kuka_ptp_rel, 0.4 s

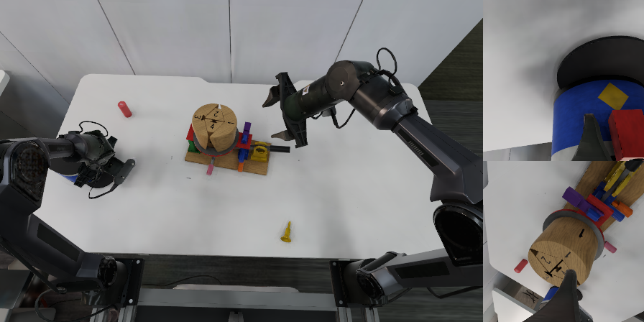R joints 25 93 -80 18 56 86, 341 -83 278, 26 46 -85, -87 -28 -41, 71. L joints 5 106 -42 63 30 63, 307 433 77, 20 46 -86, -92 39 0, 47. Camera -12 3 765, 44 -2 -90, 0 -100 2

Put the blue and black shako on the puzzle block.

L: PTP_REL {A1 0.30, A2 -0.07, A3 -0.04, A4 -0.42, A5 -0.35, A6 0.74}
L: GRIP(0.0)
